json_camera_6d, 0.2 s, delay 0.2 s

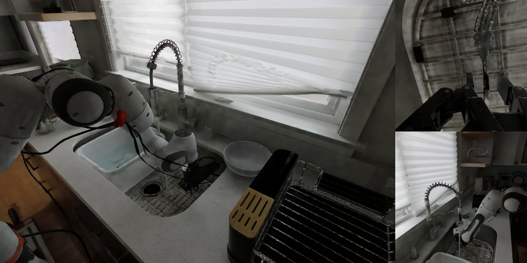R -19 278 964, 11 80 59, -76 45 -47, 31. Camera 543, -1 -85 -52
{"arm": {"position": [-0.019, 0.278, 0.964], "rotation": [0.641, 0.392, -0.660, -0.759, 0.449, -0.472], "gripper": 0.031}}

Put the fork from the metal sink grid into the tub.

{"arm": {"position": [-0.018, 0.278, 0.964], "rotation": [0.642, 0.392, -0.659, -0.759, 0.450, -0.471], "gripper": 0.000}}
